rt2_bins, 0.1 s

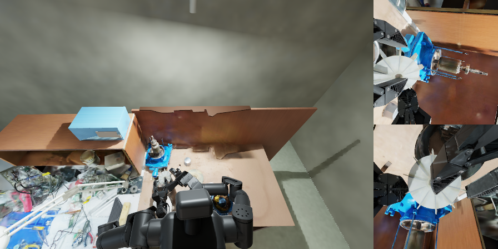R 442 148 137, 57 49 -66, 50 44 75, 0. L 360 222 143, 97 16 -18, 20 -95 23, 69. Camera -69 24 1301, 65 -1 -76, -2 -100 0

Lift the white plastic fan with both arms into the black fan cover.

0 127 133 128 130 127 130 255 126 132 128 130 126 131 99
